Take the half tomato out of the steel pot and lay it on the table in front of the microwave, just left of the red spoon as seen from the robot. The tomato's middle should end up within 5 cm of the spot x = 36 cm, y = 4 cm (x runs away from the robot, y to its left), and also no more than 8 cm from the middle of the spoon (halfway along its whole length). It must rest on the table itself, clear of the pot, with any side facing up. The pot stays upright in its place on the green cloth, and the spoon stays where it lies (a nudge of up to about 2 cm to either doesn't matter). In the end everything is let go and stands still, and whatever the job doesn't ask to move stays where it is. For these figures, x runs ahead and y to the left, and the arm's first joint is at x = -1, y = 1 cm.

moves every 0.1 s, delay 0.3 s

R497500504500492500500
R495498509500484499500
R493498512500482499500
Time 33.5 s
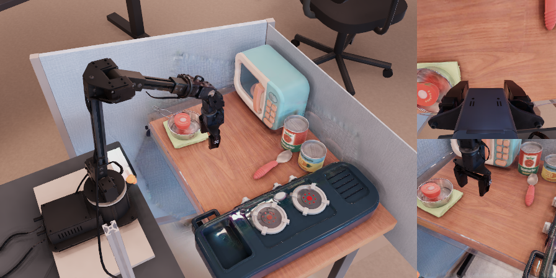C548 R500700432502600501466499594051

R490498516500481500500
R488499517500480500500
R488498518500481499500
R487499518500481500500
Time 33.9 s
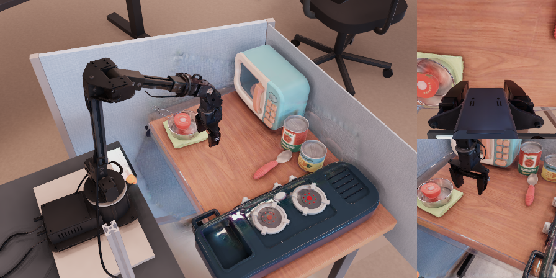C548 R498700435502600501446500584051

R488499518500480500500
R488499519500480499500
R488499519500480500500
R487500518499480500500
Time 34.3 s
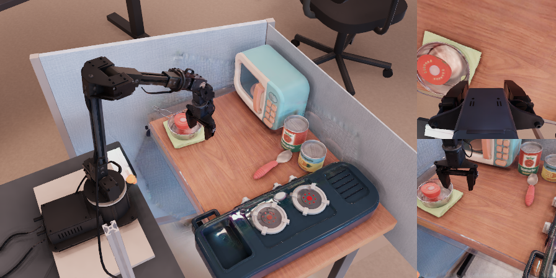C548 R493700441501600501426500567051

R488501518499481500500
R487501519500480500500
R487501519500480500500
R488501517500482500500
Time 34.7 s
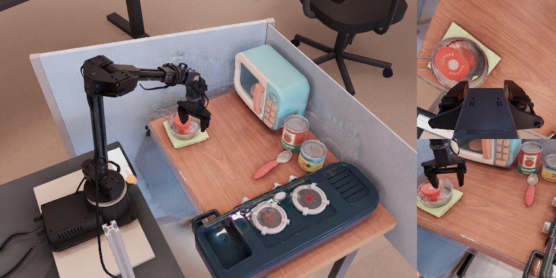C548 R489700447500600501411500545051

R490501515500484500500
R492501512500488500500
R493501510500489499500
R494501509500488499500
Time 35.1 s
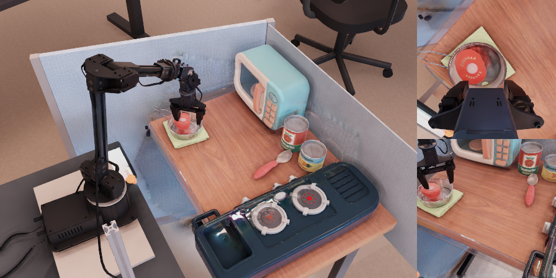C548 R485701453500600501402500522051

R495501509500488500500
R496500508500491500500
R496501508500488499500
R496502508500483500500
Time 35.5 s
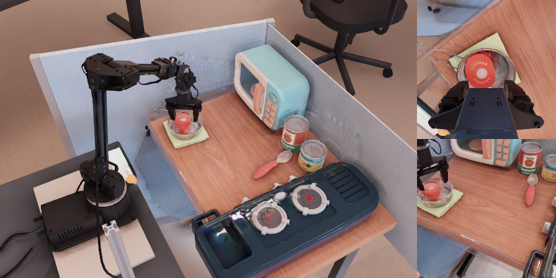C548 R482702455500600500400500507051

R496501507500488500500
R498500505500496499500
R499498504
R499498503
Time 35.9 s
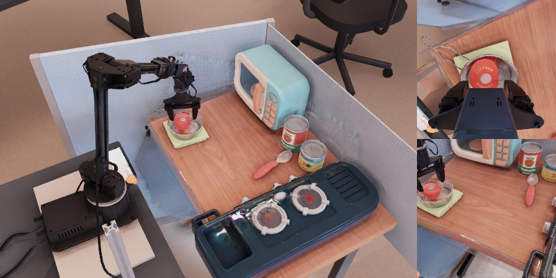C548 R481704457499600499400499491051

R500498503
R500498503
R500499503
hold
hold
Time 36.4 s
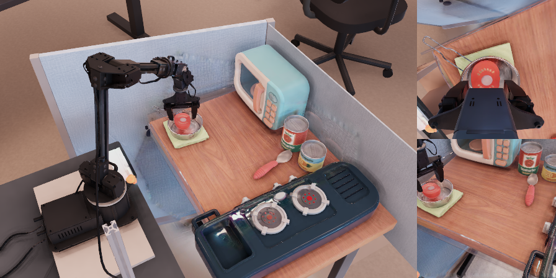C548 R481703458500600500400500490051

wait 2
R499506499
R498512499
R498510499
R499509498
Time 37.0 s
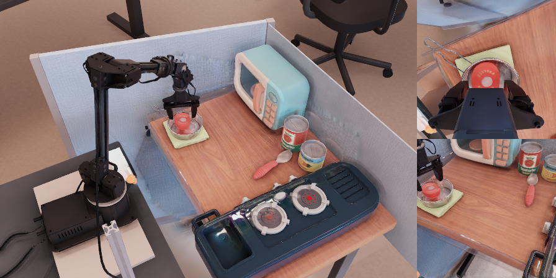C548 R481703458500600500401500490051

R499511498
R499511497
R499510497
R499509497
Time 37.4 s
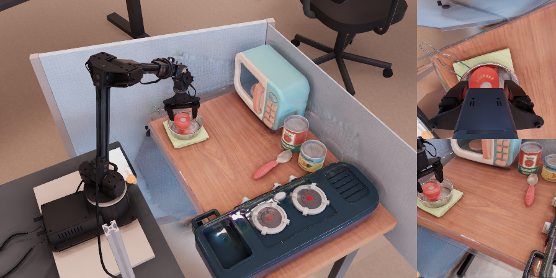C548 R481706459500600502401501490051

R499510497
R499511497
R498509496
R499505497499500501495
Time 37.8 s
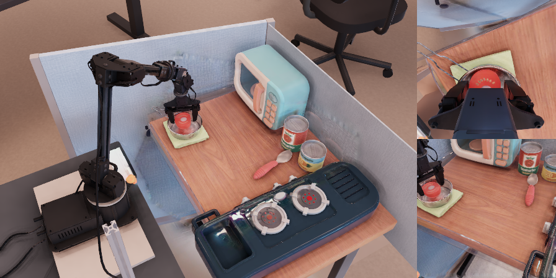C548 R481709460501600502401501489051

R499502498500500501495
R499502497500501500494
R500502497500501500494
R499502498500500501495
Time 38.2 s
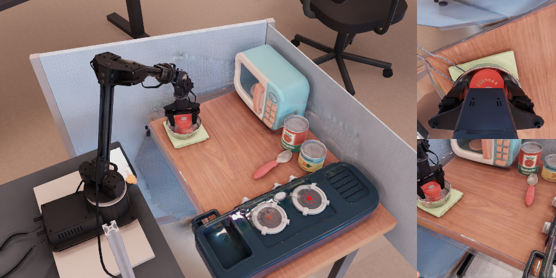C548 R481711459500600501401500489047

R499502498500501501495
R500501498500501500507
R500501498
hold
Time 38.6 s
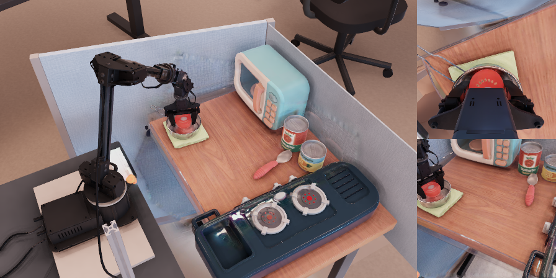C548 R481711459500600501401501489046

hold
R501490499
R501479498
R510470495
R520463494
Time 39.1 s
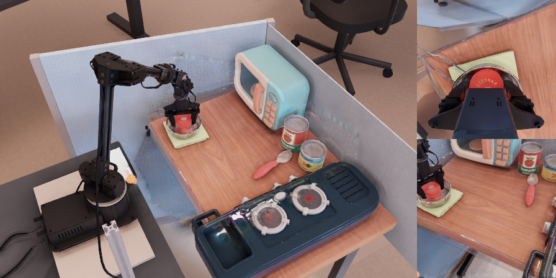C548 R481711459500600501401500489046

R529470491
R537478488503501498500
R537482485
R524487491502503499500
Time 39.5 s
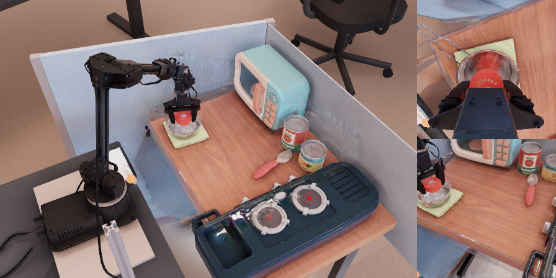C548 R484702455499600498401498486046

R525491491502503498500
R531493488
R537494485
R527495488
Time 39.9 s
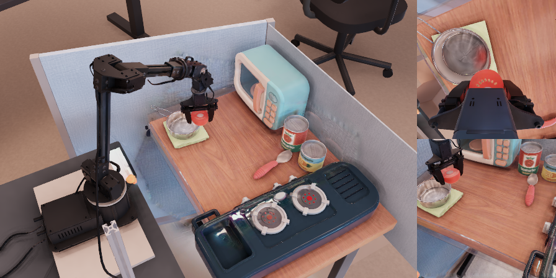C548 R494699450499600498401499485046

R526500488
R531502486
R536504484
R526502487
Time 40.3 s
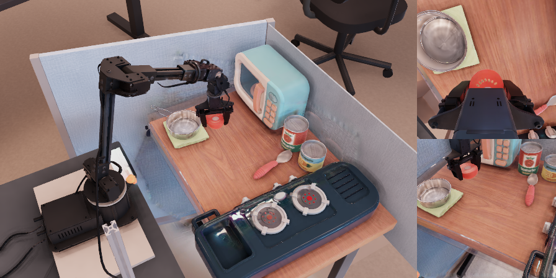C548 R505698445500600499401500486046

R525506488
R528510487
R530512486
R521506490
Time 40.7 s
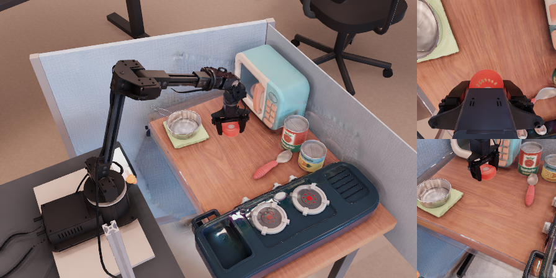C548 R515700439501600499401500486046

R515507494
R514509496
R513511497
R512508497
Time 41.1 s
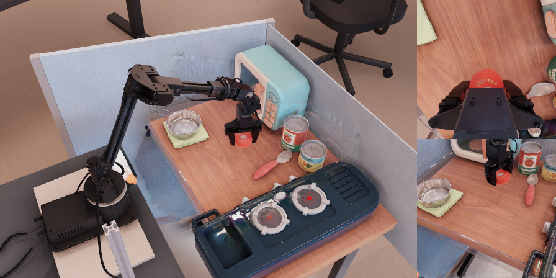C548 R522705435499600498401499487046

R510504498
R508503500
R507503501
R506504500
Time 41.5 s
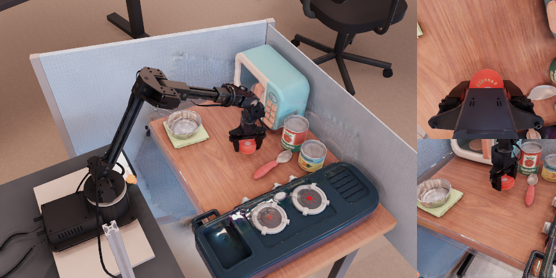C548 R525710433499600498401498487046

R506504500
R505504500
R504502500
R504499501
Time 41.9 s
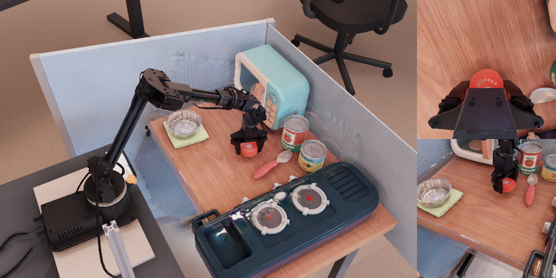C548 R526713433499600498401499487046

R504498501
R504499501
R504499501
R504499501
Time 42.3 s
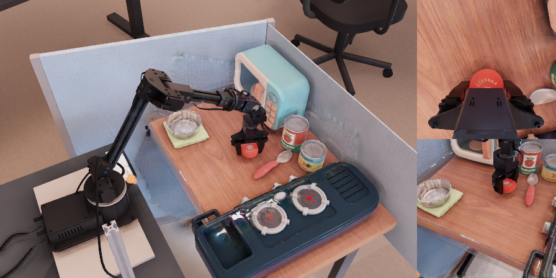C548 R526713433500600499401500487046

R503499500
R502499500
hold
hold
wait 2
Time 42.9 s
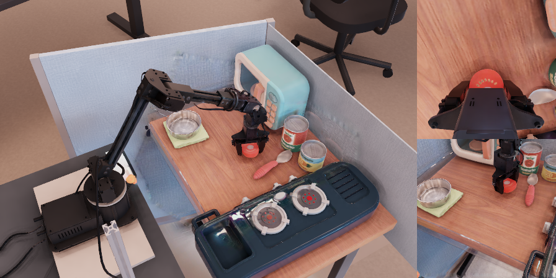C548 R527713433500600499401500487046

R500500500500500500514
R500500500500500500506
hold
hold
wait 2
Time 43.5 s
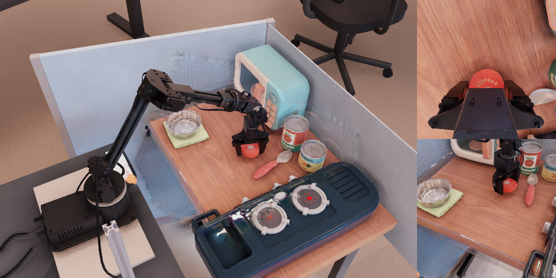C548 R527714433500600499401500487051

R500490500
R500481500
R500469500
R502457501
R502452501
R501450501
R500469501
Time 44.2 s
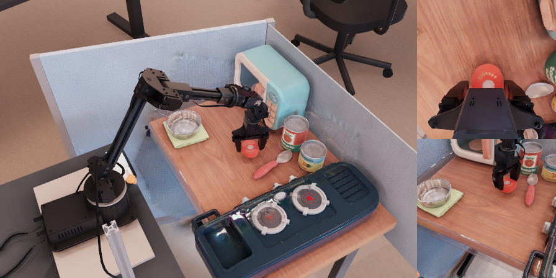C548 R527704433499600498401499488051

R500488502
R498498501
hold
R498499500
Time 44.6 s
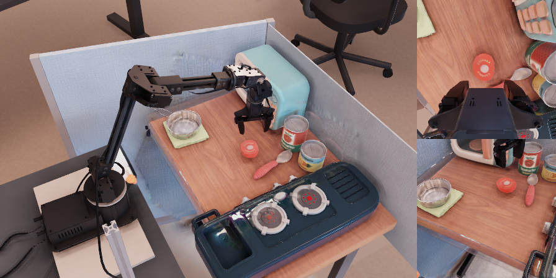C548 R528691433501600500401501488051

R498499500
hold
hold
hold
hold
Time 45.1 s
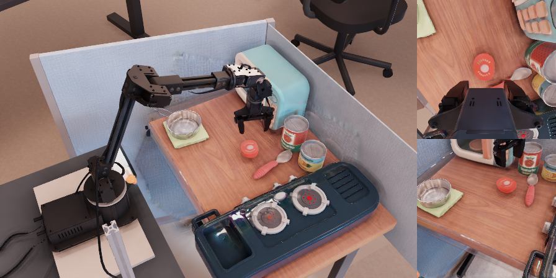C548 R527691433501600499401501488051

hold
hold
hold
hold
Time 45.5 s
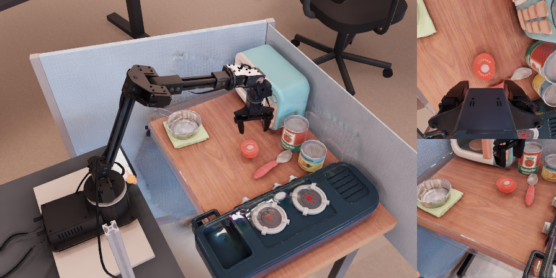C548 R527691433501600499401501488051

hold
hold
hold
hold
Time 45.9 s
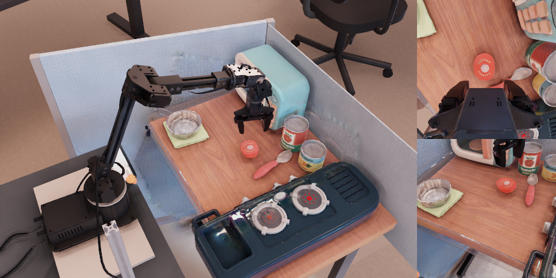C548 R527691433501600499401501488051

hold
hold
hold
hold
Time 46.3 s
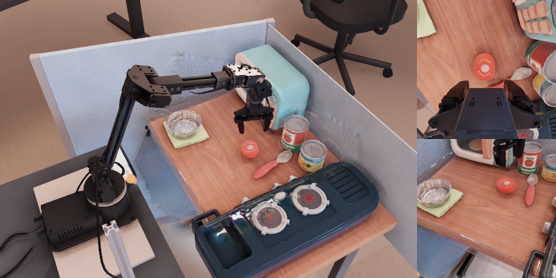C548 R527691433501600499401501488051

done
